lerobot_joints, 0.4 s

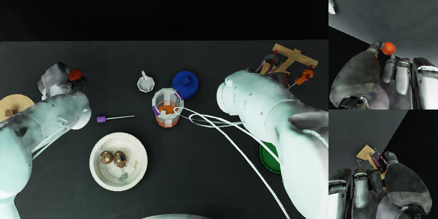R joints 131 5 -85 90 68 -54 -24, 526 -268 149, 42 2 -91, 28 95 15, 60, tips -60 -56 201, -57 -128 201, -26 -72 102, -8 -80 92, 10 -87 83. L joints 109 -19 -75 75 4 -43 -20, 583 288 58, 33 -18 -93, 49 87 0, 33, tips -45 77 193, -46 122 194, -23 77 100, -6 82 91, 13 89 80. Camera 243 18 951, 24 -1 -97, -3 -100 0
{"right_j1.pos": 130.8, "right_j2.pos": 5.3, "right_j3.pos": -84.5, "right_j4.pos": 90.0, "right_j5.pos": 68.2, "right_j6.pos": -53.6, "right_j7.pos": -24.0, "right_grip.pos": 63, "right_thumb_x.pos": -60.4, "right_thumb_y.pos": -55.8, "right_thumb_z.pos": 201.1, "right_index_x.pos": -57.1, "right_index_y.pos": -128.1, "right_index_z.pos": 201.2, "right_middle_x.pos": -26.0, "right_middle_y.pos": -71.7, "right_middle_z.pos": 102.3, "right_ring_x.pos": -8.1, "right_ring_y.pos": -79.8, "right_ring_z.pos": 91.7, "right_little_x.pos": 9.8, "right_little_y.pos": -87.2, "right_little_z.pos": 82.9, "left_j1.pos": 109.4, "left_j2.pos": -19.1, "left_j3.pos": -74.7, "left_j4.pos": 75.4, "left_j5.pos": 4.4, "left_j6.pos": -43.5, "left_j7.pos": -19.6, "left_grip.pos": 33, "left_thumb_x.pos": -45.2, "left_thumb_y.pos": 77.2, "left_thumb_z.pos": 193.4, "left_index_x.pos": -46.5, "left_index_y.pos": 121.8, "left_index_z.pos": 194.5, "left_middle_x.pos": -22.9, "left_middle_y.pos": 77.2, "left_middle_z.pos": 100.2, "left_ring_x.pos": -5.6, "left_ring_y.pos": 82.4, "left_ring_z.pos": 90.6, "left_little_x.pos": 13.3, "left_little_y.pos": 88.8, "left_little_z.pos": 80.2}

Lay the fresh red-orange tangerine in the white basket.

{"right_j1.pos": 130.8, "right_j2.pos": 5.3, "right_j3.pos": -84.5, "right_j4.pos": 90.0, "right_j5.pos": 68.2, "right_j6.pos": -53.6, "right_j7.pos": -24.0, "right_grip.pos": 65, "right_thumb_x.pos": -60.3, "right_thumb_y.pos": -56.4, "right_thumb_z.pos": 201.1, "right_index_x.pos": -57.1, "right_index_y.pos": -128.0, "right_index_z.pos": 201.2, "right_middle_x.pos": -26.0, "right_middle_y.pos": -71.7, "right_middle_z.pos": 102.3, "right_ring_x.pos": -8.2, "right_ring_y.pos": -79.9, "right_ring_z.pos": 91.6, "right_little_x.pos": 9.8, "right_little_y.pos": -87.2, "right_little_z.pos": 82.9, "left_j1.pos": 103.2, "left_j2.pos": -18.9, "left_j3.pos": -68.9, "left_j4.pos": 64.4, "left_j5.pos": -10.2, "left_j6.pos": -34.2, "left_j7.pos": -2.5, "left_grip.pos": 0, "left_thumb_x.pos": -45.2, "left_thumb_y.pos": 77.2, "left_thumb_z.pos": 193.4, "left_index_x.pos": -46.5, "left_index_y.pos": 121.8, "left_index_z.pos": 194.5, "left_middle_x.pos": -23.0, "left_middle_y.pos": 77.3, "left_middle_z.pos": 100.1, "left_ring_x.pos": -5.7, "left_ring_y.pos": 82.4, "left_ring_z.pos": 90.5, "left_little_x.pos": 13.3, "left_little_y.pos": 88.8, "left_little_z.pos": 80.2}
